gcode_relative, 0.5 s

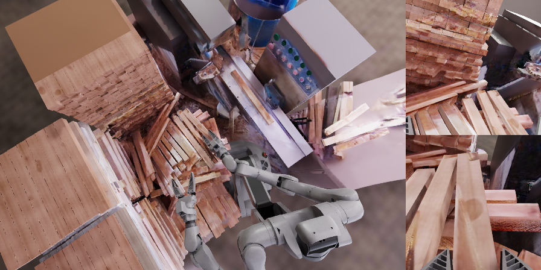R 546 249 -77, 80 27 -53, 42 -89 18, 47. L 290 465 147, 95 -1 -33, 10 -94 33, 119. Camera 310 341 1208, 18 -5 -98, -24 -97 0

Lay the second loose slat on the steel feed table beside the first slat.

T1 G91 G1 X1.9 Y-7.1 Z58.9 A0.0 B0.0 C0.0 S3.0
T2 G91 G1 X0.0 Y0.0 Z0.0 A0.0 B0.0 C0.0 S118.7
